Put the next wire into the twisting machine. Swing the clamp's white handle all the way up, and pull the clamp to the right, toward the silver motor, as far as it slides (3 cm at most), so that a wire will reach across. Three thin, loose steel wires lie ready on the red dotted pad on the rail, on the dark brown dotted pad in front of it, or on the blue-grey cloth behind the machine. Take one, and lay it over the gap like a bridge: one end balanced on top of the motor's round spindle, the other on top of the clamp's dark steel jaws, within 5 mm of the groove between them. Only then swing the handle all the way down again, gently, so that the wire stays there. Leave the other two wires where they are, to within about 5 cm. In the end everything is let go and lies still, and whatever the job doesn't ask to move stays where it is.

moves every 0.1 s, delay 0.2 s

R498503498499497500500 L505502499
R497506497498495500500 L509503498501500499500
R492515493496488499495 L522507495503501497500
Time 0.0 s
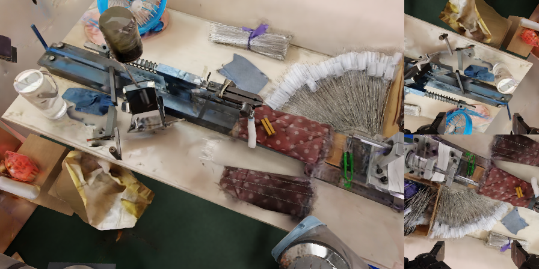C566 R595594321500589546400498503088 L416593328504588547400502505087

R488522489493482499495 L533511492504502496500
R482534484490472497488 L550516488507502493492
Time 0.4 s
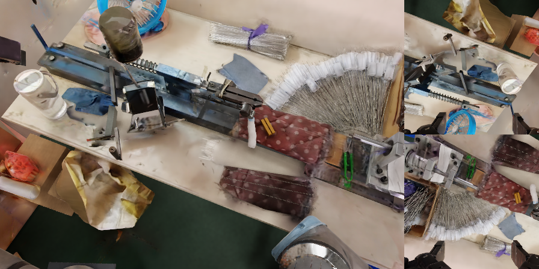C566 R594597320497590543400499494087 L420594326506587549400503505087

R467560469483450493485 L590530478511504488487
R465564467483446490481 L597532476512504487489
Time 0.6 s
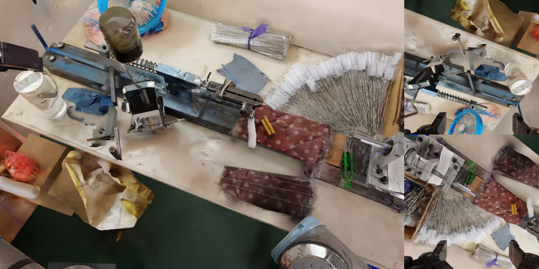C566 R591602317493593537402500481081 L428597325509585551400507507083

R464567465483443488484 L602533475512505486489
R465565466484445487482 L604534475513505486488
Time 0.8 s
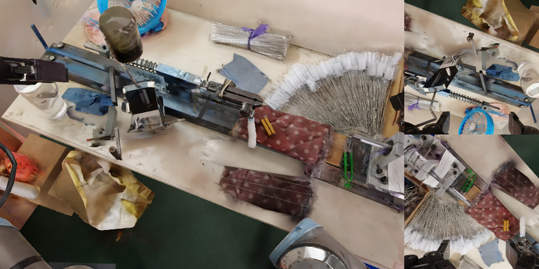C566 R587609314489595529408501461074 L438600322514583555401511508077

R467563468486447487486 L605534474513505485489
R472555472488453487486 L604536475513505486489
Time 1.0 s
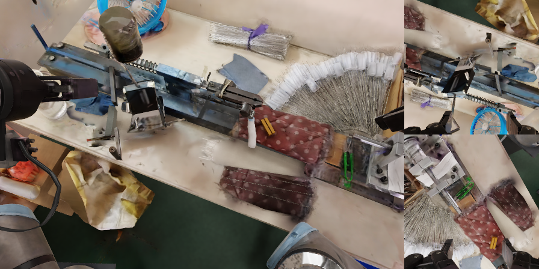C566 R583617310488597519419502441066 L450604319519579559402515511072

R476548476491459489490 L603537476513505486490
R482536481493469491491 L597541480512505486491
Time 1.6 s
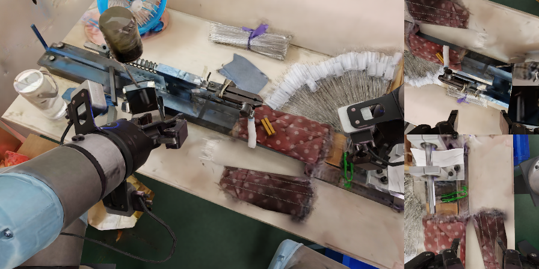C566 R574633301496600502457500410050 L484617312534565568406529519058

R499503499 L562572509508503492495
L557575513508503492495
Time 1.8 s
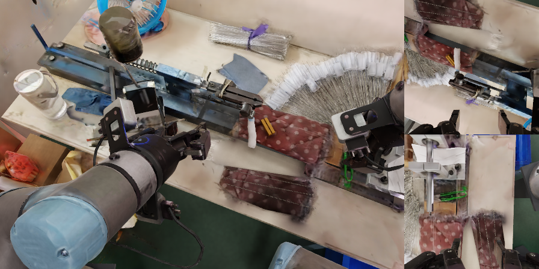C566 R573635300498600501463500407048 L497625311539560570408533523053

L553578516508502492500
L551577517507502492500
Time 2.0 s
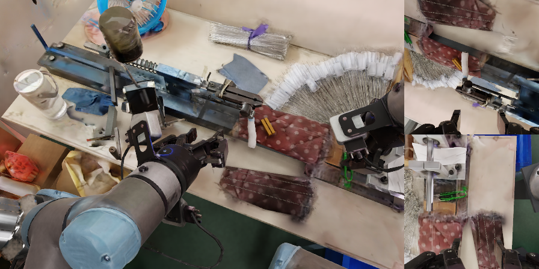C566 R573636300498600501464500407048 L503631311541557571410535525052

L549577517507502493500
L544571516506502493500
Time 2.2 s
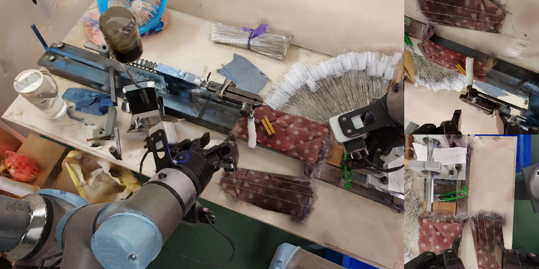C566 R573636300499600501465500406048 L511641313544553572411537527049

L540566515506502494500
L531553512505502495500
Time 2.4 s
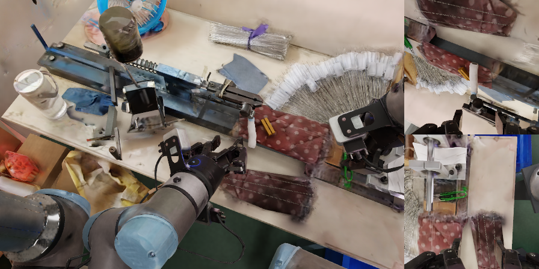C566 R573636300499600500465500406048 L517649314546550573412539529047

L523540509504501496500
L514526506502501498500
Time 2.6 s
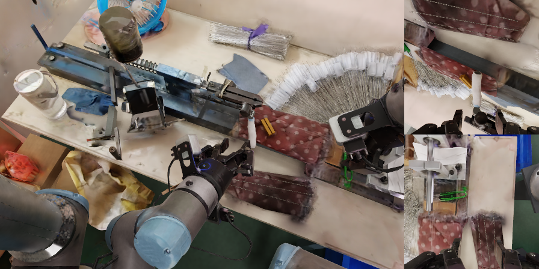C566 R573636300499600500465500406048 L522657316548547574414540530047

L508515503
L504508502
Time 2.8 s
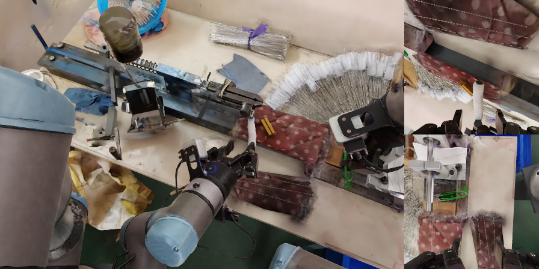C566 R573636300499600500465500406048 L525661317549545574414541532047

L502503501
hold
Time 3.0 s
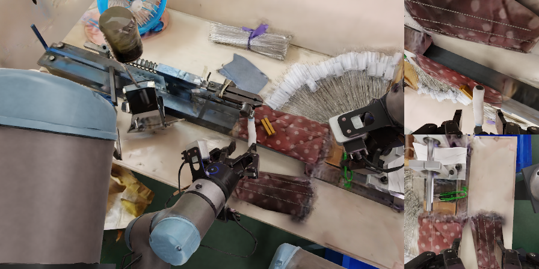C566 R573636300499600500465500406048 L526664318550544575415542532047

hold
hold
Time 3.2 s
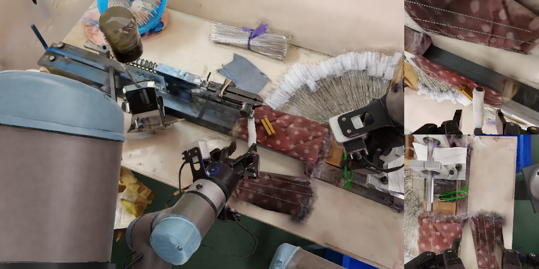C566 R573636300499600500465500406048 L527665318550544575415542532047

hold
L502502503
L504504506
L509508513500500500495
L513512520500500500495
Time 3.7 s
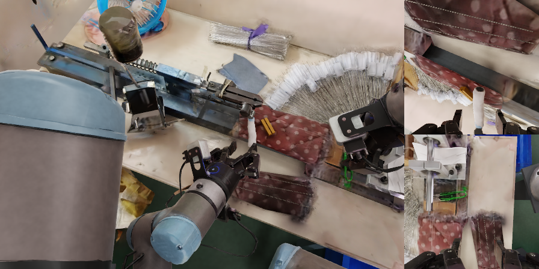C566 R573636300499600500465500406048 L527665318550544575415542532047

L517515526500500499492
L519518530500500499492
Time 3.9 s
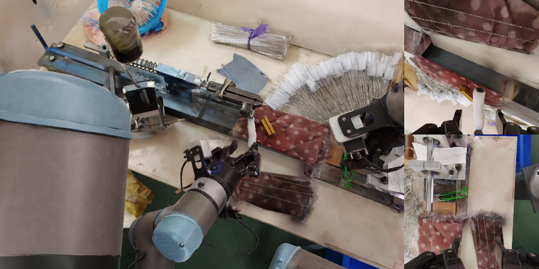C566 R573636300499600500465500406048 L528666320550544575415542532047

L521514527498498495491
L522510522495496491491
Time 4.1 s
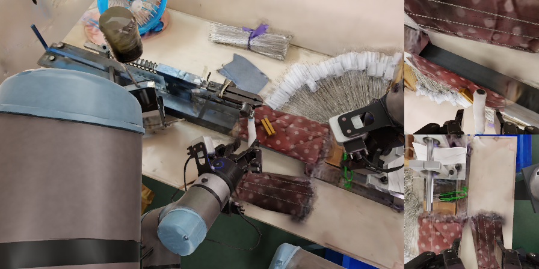C566 R573636300499600500465500406048 L530668322550544575415542532043

L523500513490492481490
L525492505486488473491
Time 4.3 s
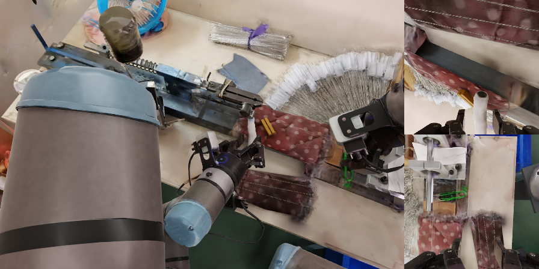C566 R573636300499600500465500406048 L532669326550544575416543532040

L525482498483483465495
L525475494481480460500
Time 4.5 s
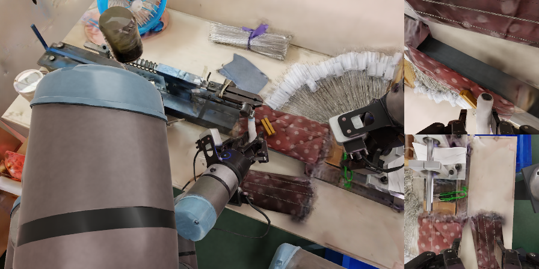C566 R573636300499600500465500406048 L534670328551543574417547529034

L522468493480476457500
L519462493479474455500
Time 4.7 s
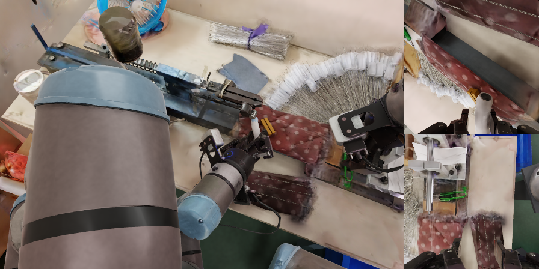C566 R573636300499600500465500406048 L538668328552541575424562519030

L513459495478474453500
L509457496478474451500
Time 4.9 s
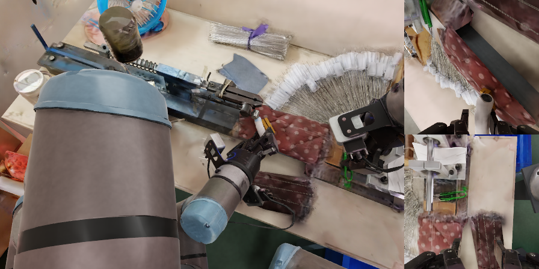C566 R573636300499600500465500406048 L541665327552539576435575506030

L502456499477474449500
L497456501476474448500
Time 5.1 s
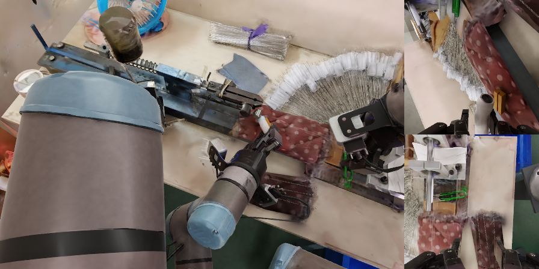C566 R573636300499600500465500406048 L543660327550536579450586492029

L490457503474475447500
L485459505472475447500
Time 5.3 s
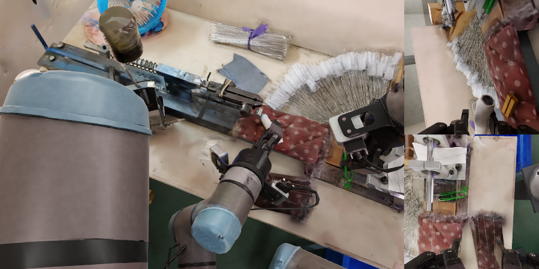C566 R573636300499600500465500406048 L543655326549534581471593479029

L479462507469477448500
L474466509466478449500
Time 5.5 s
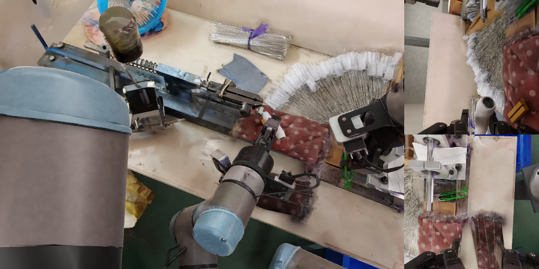C566 R573636300499600500465500406048 L543650327547532582495594467029

L470472511463480451500
L466476512461482452500
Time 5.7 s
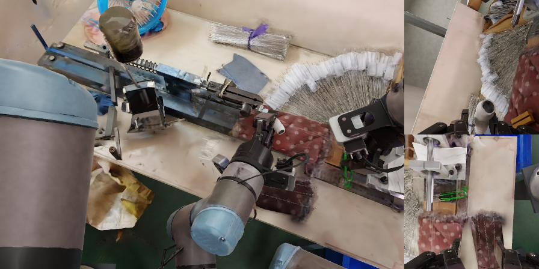C566 R573636300499600500465500406048 L541646327546532583519588456029

L464483513459486453500
L462488514457488453500
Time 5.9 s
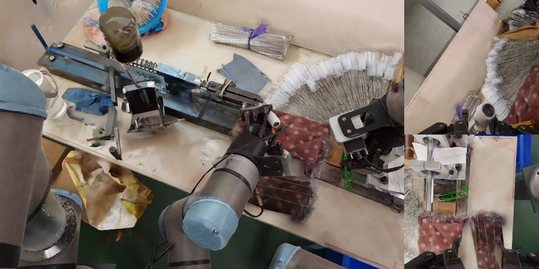C566 R573636300499600500465500406048 L538643328546534582535578448029

L463494513459492456500
L465497512462495459500
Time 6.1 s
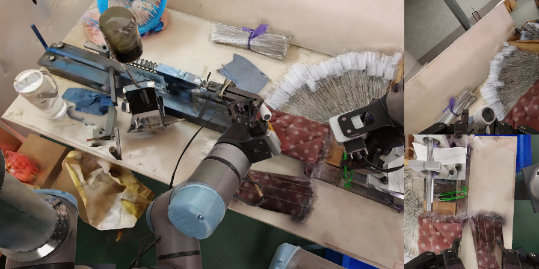C566 R573636300499600500465500406048 L533640331548540578557554438029

L471500509470497467500
L478500506477498474500
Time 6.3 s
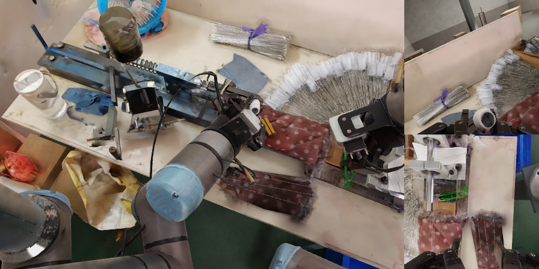C566 R573636300499600500465500406048 L529639332553543573567531433029

R498503498 L486500503486499484470
R495506496 L492499501492500491470
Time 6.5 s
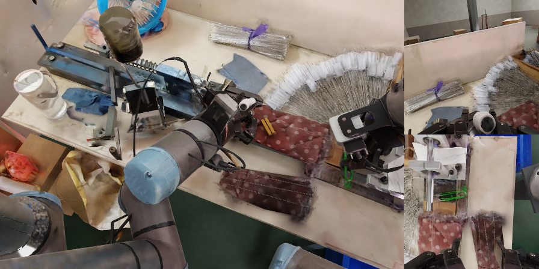C566 R573636300499600500465500406048 L525639334559545567571510431029

R490515491500499500492 L497499500497500497470
R484524486500498500492 L500499499
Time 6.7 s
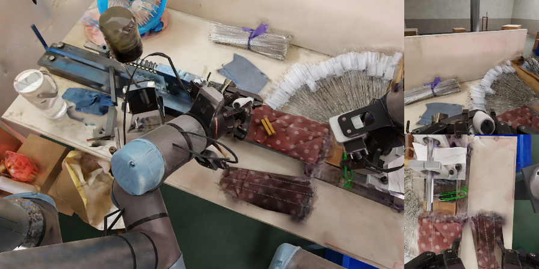C566 R573636300499600501465500406048 L523639334562545564572500431029

R478535480500497500483 L499499501500499501476
R473545476500496499483 L499500500500499501476
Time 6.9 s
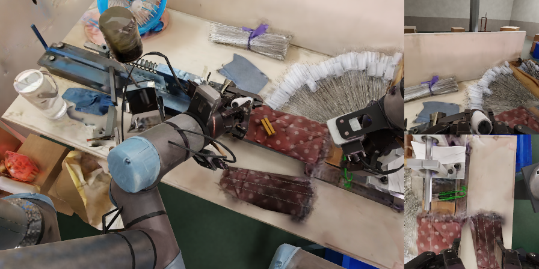C566 R572637300499600501465500406048 L523639334564545563571497430024

R471552475499496499481 L500499500500499501476
R472558475499496499485 L502499499
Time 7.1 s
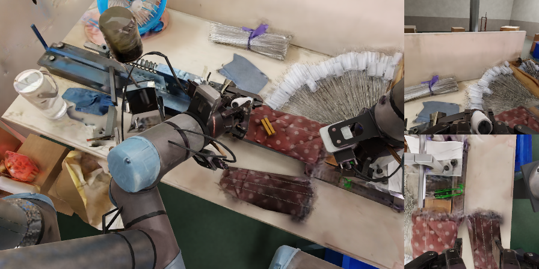C566 R569641297499600501466500406042 L523639334563545563572497430024

R476560478499497499486 L506499498
R480562481500497499490 L510499496
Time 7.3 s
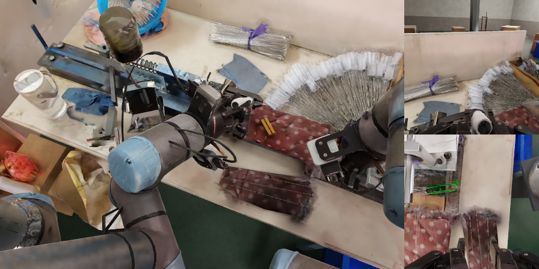C566 R566647294499600500468500405033 L523639334563545563572497430024

R484562484500498499490 L514499495
R487561487500499500493 L516499494
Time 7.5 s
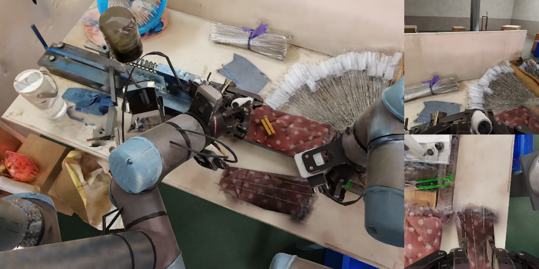C566 R563654292499600500469500405026 L524639334563545563572498431024

R489556490500499500493 L517499493
R491550491499499500495 L517499493
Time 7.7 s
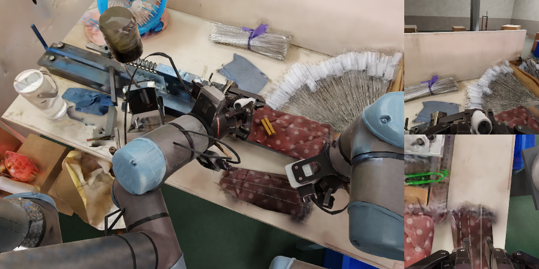C566 R561662290500600500470500405022 L525639333563546563572498431024

R493539493 L514499494
R495530494 L512499495
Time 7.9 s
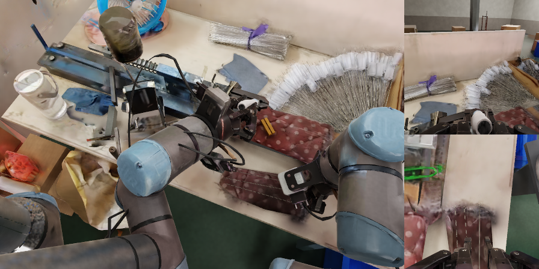C566 R560668289500600500470500405019 L527639332563546563572498431024

R497520496 L507499497500500500514
R498512497 L503499499500500500506
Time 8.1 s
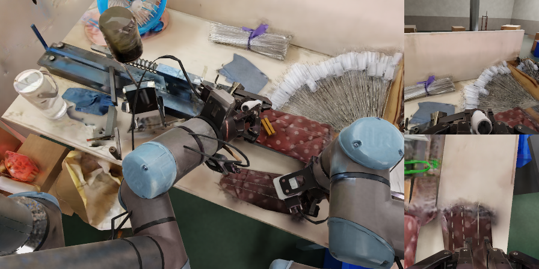C566 R559674288500600500471500404017 L529639332562546563572498431024

R499507498 L500499500500500500506
R499504499 L499499501500500500506
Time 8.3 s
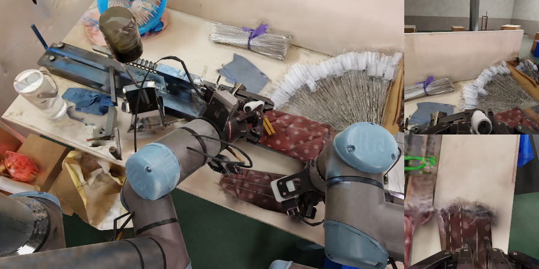C566 R558676288500600500471500404017 L530639331562546564572498431024

R499503499 L498500501
R499502499
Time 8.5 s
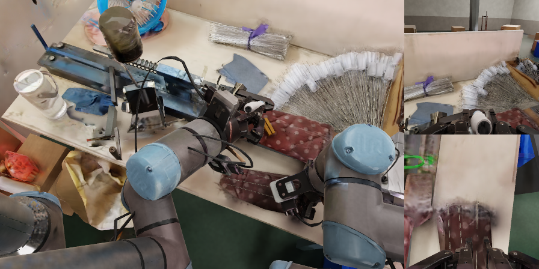C566 R558677287500600500471500404017 L530639331562545564572498431028

hold
hold
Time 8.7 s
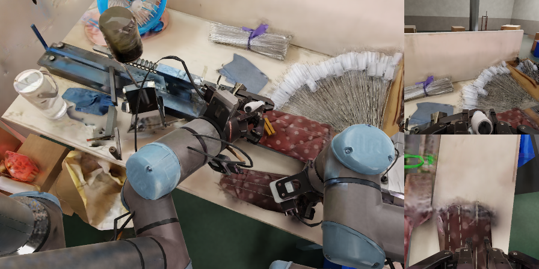C566 R558677287500600500471500404017 L530639331562546563572498431029

hold
hold
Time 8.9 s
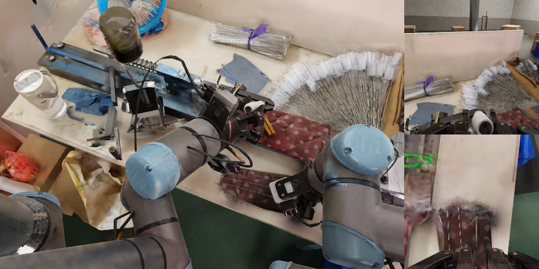C566 R558678287500600500471500404017 L530639332562546563572498431029

hold
R500504500 L500500499500500500470
R500508500 L500499499500500500470
R500518500 L500499499500500500470
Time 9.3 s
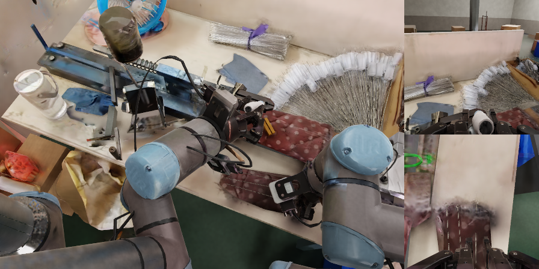C566 R558678287500600500471500404017 L530639332562546563572498431029

R500527500
R500532500 L501500500500500500476
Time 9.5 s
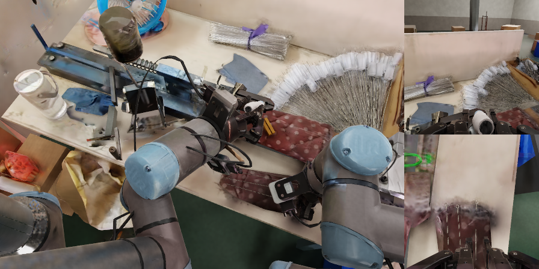C566 R558678287500600500471500404017 L530639332562546563572498431029

R500534500 L501500500500500500476
R500530500 L502500500500500500476
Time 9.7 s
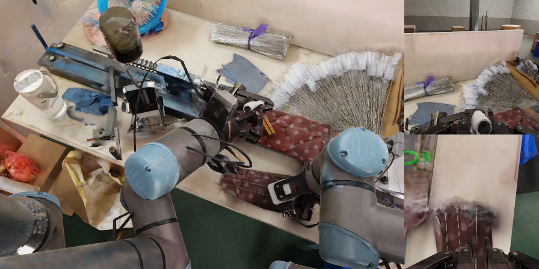C566 R558681287500600500471500404017 L530639331562546563572498431023

R500525499 L502500499
R500518499 L503500499
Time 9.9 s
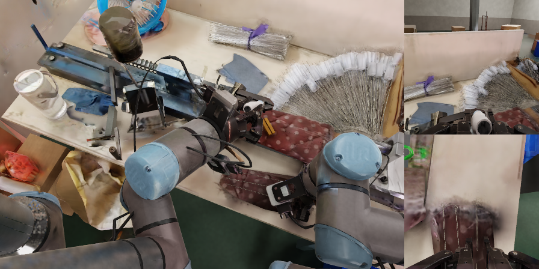C566 R558685287500600499471500404017 L530639331562546564572498431023

R500512500 L504500498
R500507500500500500484 L505500498
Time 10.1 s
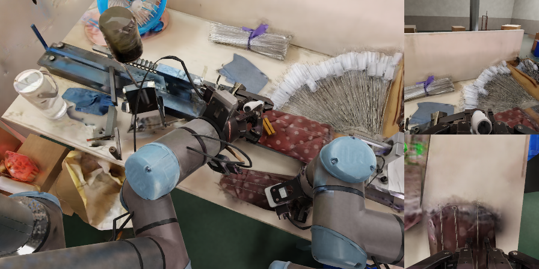C566 R558689287500600499471499404017 L530639331562546564572498431023

R500504500500500500484 L505500498
R500502500500500500484 L504500498
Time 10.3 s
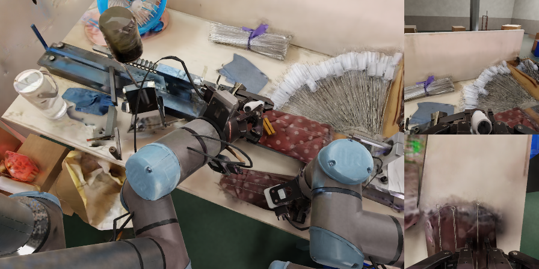C566 R558690287500600500471500404017 L530639331562546564572498431023

L503500499
R500501500500500500492 L502500500500501500514
